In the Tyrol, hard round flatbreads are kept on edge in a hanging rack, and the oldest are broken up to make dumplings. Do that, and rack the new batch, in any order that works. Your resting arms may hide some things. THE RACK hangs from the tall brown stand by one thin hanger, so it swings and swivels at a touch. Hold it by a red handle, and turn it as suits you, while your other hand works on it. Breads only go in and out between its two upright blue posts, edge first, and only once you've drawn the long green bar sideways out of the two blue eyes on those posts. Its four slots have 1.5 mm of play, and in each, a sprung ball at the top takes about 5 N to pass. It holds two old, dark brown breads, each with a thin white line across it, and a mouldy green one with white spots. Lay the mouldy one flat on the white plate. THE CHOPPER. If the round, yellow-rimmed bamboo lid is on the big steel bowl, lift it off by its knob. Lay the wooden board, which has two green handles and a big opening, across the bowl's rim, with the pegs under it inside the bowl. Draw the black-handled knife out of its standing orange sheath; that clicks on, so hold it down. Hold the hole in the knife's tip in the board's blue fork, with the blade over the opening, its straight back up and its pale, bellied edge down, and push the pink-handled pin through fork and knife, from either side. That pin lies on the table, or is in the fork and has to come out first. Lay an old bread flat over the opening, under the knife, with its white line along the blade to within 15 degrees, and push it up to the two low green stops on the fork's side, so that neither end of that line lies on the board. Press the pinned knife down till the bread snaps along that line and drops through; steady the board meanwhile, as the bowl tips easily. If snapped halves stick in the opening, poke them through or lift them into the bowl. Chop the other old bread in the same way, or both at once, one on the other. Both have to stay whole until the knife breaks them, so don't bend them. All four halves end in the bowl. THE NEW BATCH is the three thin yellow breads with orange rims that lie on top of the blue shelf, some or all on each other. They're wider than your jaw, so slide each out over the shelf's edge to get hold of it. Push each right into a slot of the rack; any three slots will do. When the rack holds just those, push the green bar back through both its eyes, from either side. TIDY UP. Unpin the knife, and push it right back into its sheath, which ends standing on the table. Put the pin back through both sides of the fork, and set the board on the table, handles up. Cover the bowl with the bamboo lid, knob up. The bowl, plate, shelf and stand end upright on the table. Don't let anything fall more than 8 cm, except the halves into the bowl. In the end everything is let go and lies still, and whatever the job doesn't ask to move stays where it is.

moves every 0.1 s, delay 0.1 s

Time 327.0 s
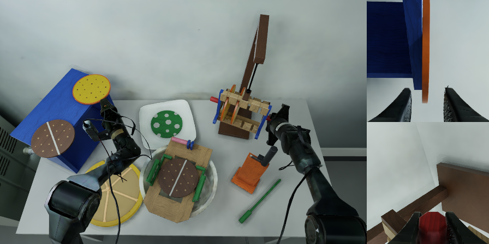C560 R577691362506568573470571437017 L428679378454501589500400501023

hold
L496499507
L493499513
L492500515
L493500513
L495500510
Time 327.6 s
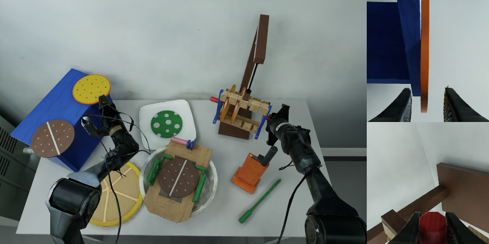C560 R577691362506568573470571437017 L425679382454501589500400501023

L495500509
L496500507
L496500507
L496499507
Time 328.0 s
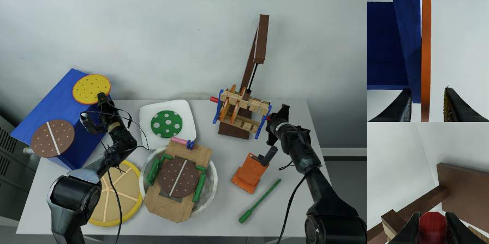C560 R577691362506568573470571437017 L424679385454501589500400501023

L497499507
L498499504
hold
hold
